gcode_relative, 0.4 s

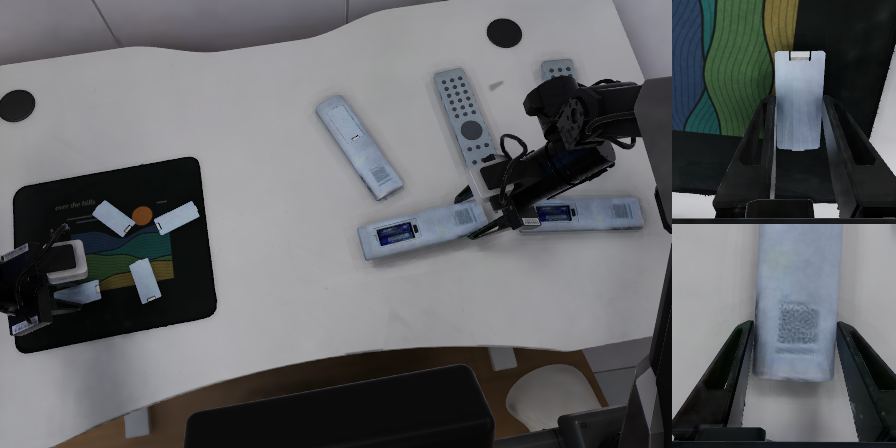R 332 -226 42, -9 63 -77, 99 14 -1, 50. L 308 328 35, 4 -34 -94, -99 -15 1, 27. Camera 102 -1 778, 32 -5 -95, -15 -99 0

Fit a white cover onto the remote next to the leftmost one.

T1 G91 G1 X-8.7 Y44.0 Z4.3 A0.0 B0.0 C-10.4 S35.4
T2 G91 G1 X4.5 Y-30.5 Z15.8 A-0.9 B0.2 C-7.5 S20.3
